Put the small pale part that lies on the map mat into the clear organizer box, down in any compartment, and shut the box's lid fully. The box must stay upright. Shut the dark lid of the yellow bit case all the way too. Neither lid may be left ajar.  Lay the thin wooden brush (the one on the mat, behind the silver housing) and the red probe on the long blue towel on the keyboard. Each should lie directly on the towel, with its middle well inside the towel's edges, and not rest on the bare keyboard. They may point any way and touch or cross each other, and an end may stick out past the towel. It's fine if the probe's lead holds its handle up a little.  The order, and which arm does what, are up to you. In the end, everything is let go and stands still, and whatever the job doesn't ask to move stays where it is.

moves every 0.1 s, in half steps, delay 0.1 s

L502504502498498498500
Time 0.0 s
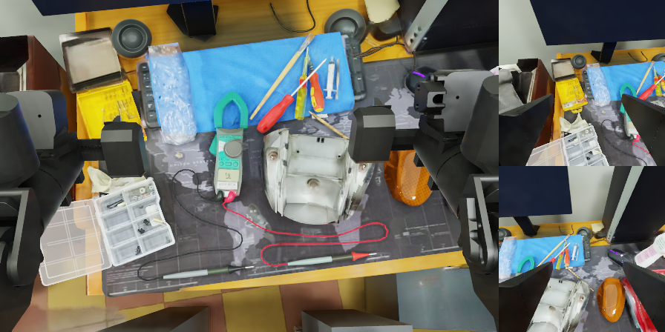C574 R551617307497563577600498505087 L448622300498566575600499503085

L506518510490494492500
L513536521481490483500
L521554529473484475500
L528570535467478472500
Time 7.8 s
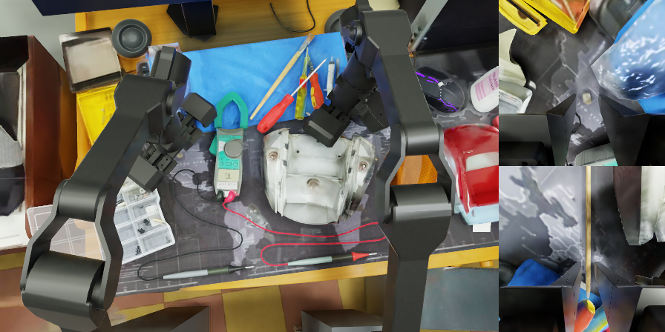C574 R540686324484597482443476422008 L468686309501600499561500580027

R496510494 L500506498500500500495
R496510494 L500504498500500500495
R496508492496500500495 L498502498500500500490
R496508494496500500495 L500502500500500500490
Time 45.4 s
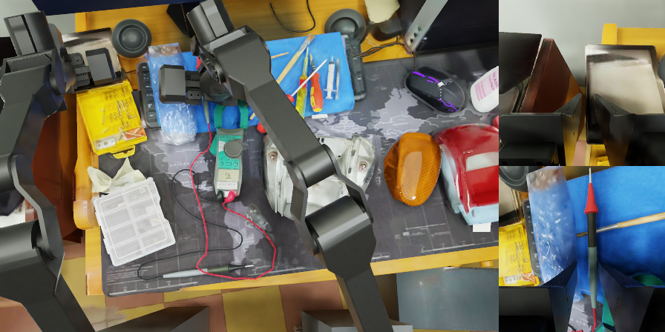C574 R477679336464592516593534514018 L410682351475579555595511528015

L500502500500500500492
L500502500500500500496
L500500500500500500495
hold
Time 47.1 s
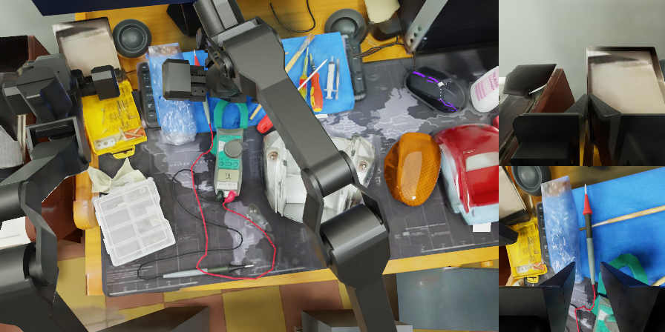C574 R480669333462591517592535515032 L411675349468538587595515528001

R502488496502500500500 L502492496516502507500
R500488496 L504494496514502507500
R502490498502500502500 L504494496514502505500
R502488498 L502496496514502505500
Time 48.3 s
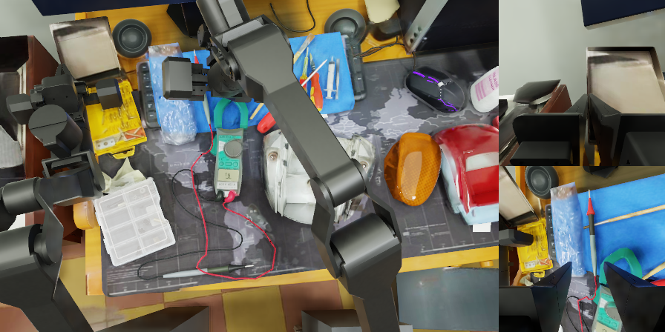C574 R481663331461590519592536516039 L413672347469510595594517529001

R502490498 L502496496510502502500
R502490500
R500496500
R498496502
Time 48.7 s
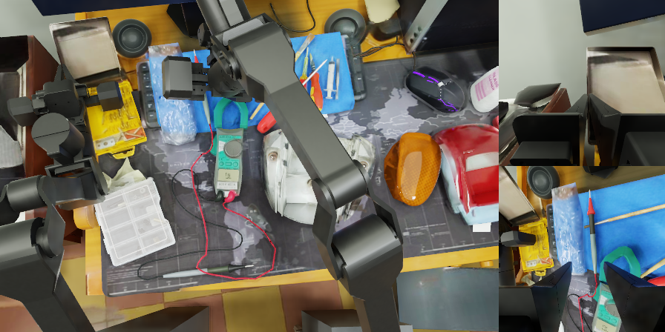C574 R481662331461590519592536516039 L413672347470506595594517529001

hold
hold
hold
hold
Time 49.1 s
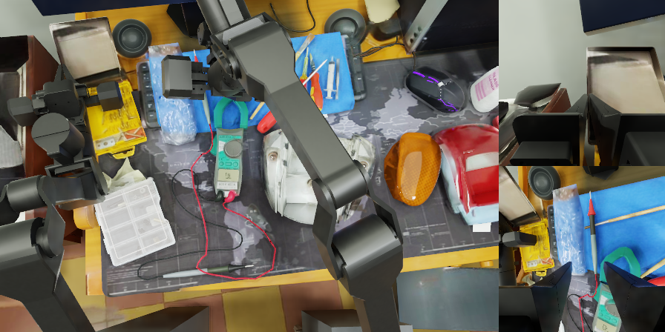C574 R481662331461590520592536516039 L413672347470506595594517529001

L502500500500500500540
L502500498500500500540
L504496502488506495540
L506492506477512489540
L510482510471514487537
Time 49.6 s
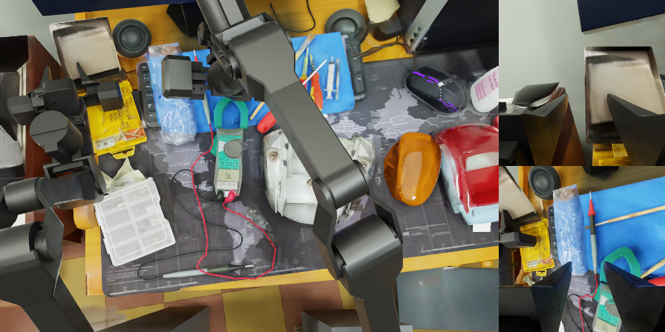C574 R481662331461590520592536516039 L414671347474514595596516524064

L510484508469514484521
L510486508469516484500
L510486508471516485500
L512486511471516485500
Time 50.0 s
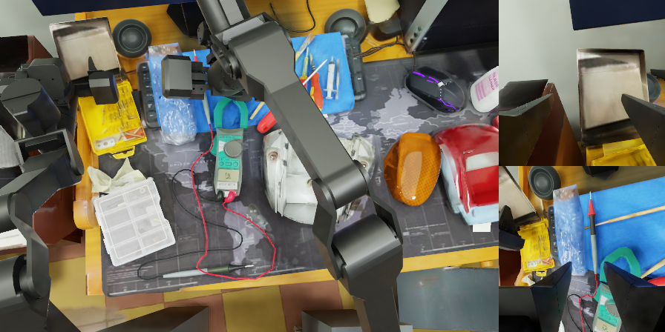C574 R481662331461590520592536516039 L415668349487537592599508511085

L516486511469516484500
L516484511469516486500
L517484513471514487500
L517486513471514487500
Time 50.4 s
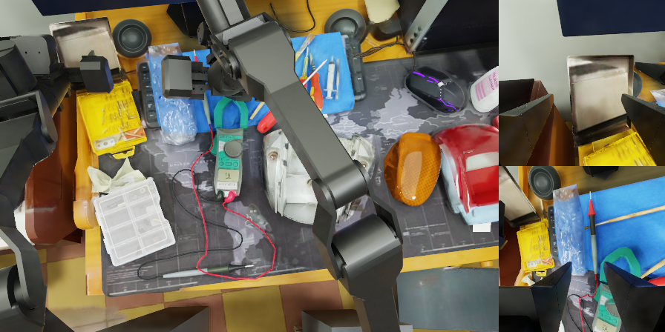C574 R481662331461590520592536516039 L419665351501556583600499500085

L517486513469514484500
L515490515473514487500
L515496517475512487500
L511502521482508491500
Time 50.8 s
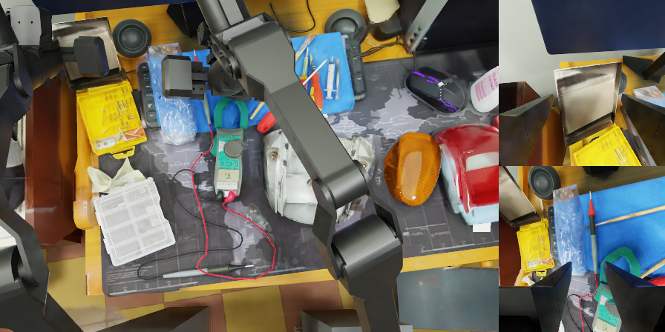C574 R481662331461590520592536516039 L421663354514570570599488492085

L509512520488506495500
L510506502490510504500
L511498484486516509500
L511494473485520511500
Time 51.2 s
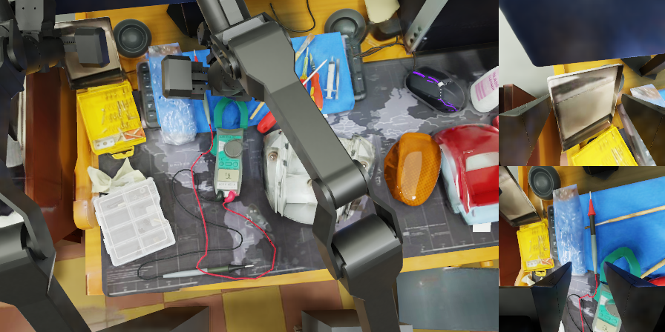C574 R481662331461590520592536516039 L423664355518576562598487487085

L509496470485520513500
L509498472487520513500
L509498472487522513500
L509500472489522514500
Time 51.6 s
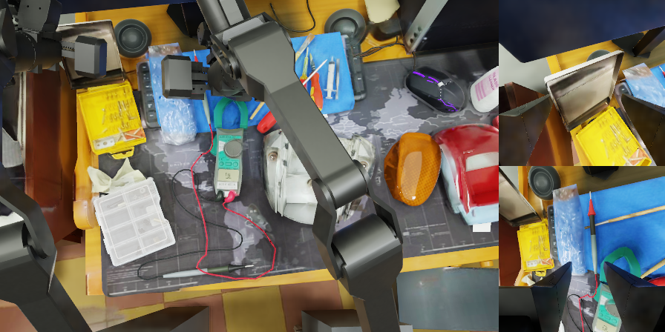C574 R481662331461590520592536516039 L424662349520583553596494473085

L509500470489524514500
L507502470491524514500
L505498470493524514500
L507502470493524512500
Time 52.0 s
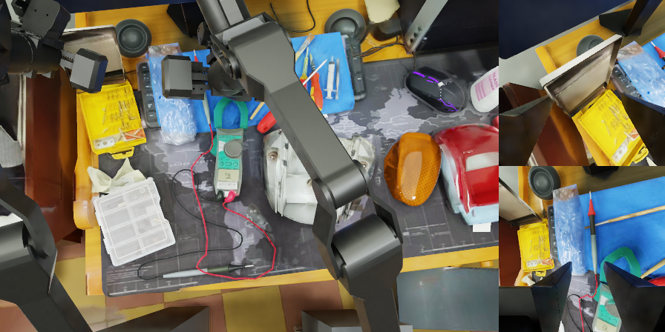C574 R481662331461590520592536516039 L425661344520587545591501458085

L507500470495522512500
L507504470496522510500
L507504470496520510500
L507504470496518508500
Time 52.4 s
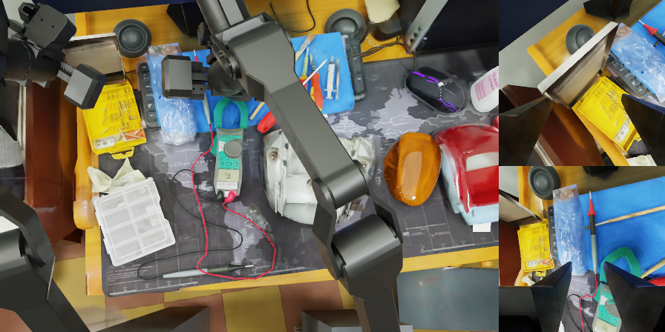C574 R481662331461590520592536516039 L426660338521589540583505444085

L509506470498516506500
L511506471498512506500
L511506471496510506500
L509504472494506506500
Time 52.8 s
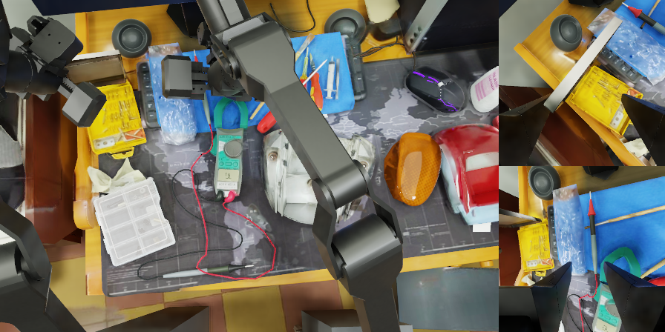C574 R481662331461590520592536516039 L428661332521591536577507437085

L509504474494502506500
L511506473494500504500
L513506475496500504500
L513510475494500504500
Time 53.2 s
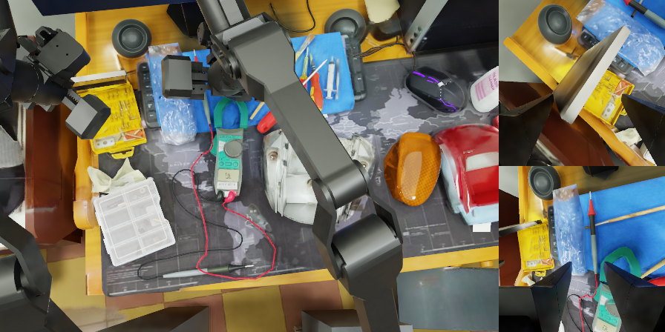C574 R481662331461590520592536516039 L430662326519593532576507436085

L511512475494500506500
L511514477494498504500
L511516477494496504500
L513516479496496502500
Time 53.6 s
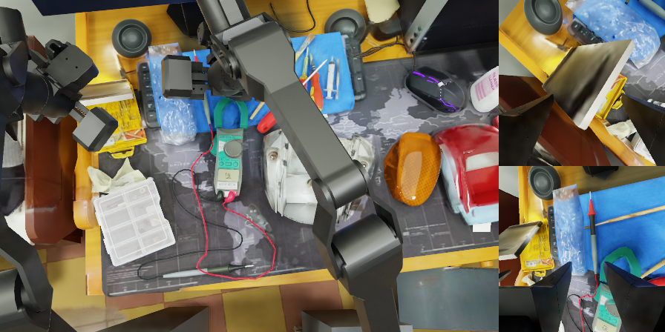C574 R481662331461590520592536516039 L432664321515595528577506436085

L513518481496498502500
L513520483496498502500
L511520482496498502500
L507522482496498502500
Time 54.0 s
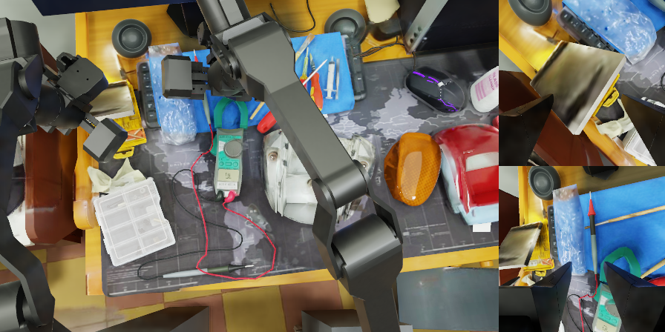C574 R481662331461590520592536516039 L434668317514596525578506438085

L509524484496498502500
L507526486496498504500
L507526488
L504526490498500502500
